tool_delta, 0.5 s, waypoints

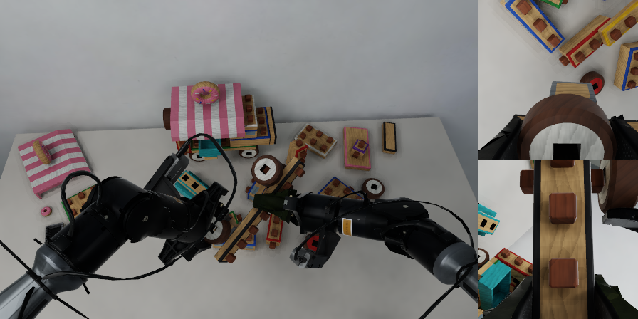R 45 571 273, -88 34 33, -43 -86 -26, 31. L -43 577 231, 41 88 24, 61 -46 65, 51. Camera 800, 0 84 54, 100 0 0

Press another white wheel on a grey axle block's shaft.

R500500500500500500469 L499503497498500501460
